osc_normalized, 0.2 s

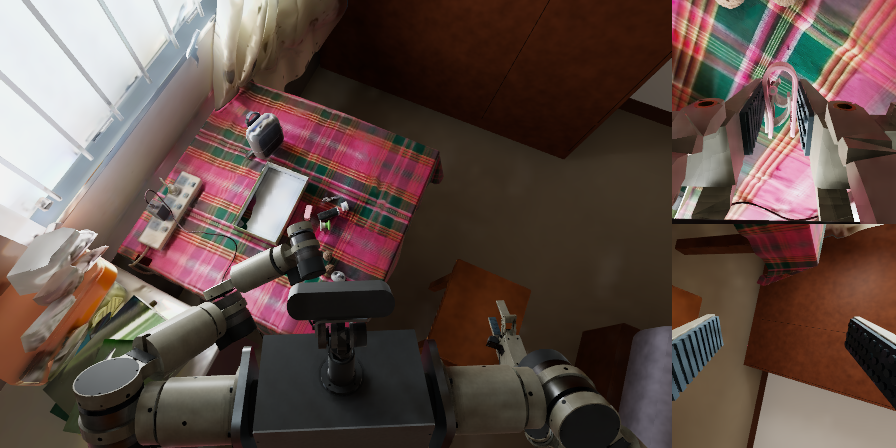R 212 -448 96, 92 0 -39, 39 1 92, 76. L 359 87 76, 0 3 -100, -100 -5 0, 20. Camera 44 17 1248, 36 -2 -93, -4 -100 1

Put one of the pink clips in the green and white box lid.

[0.000, 0.000, 0.000, 0.000, 0.000, 0.000, -1.00, 0.046, 0.027, -0.012, 0.000, 0.000, 0.000, 1.00]
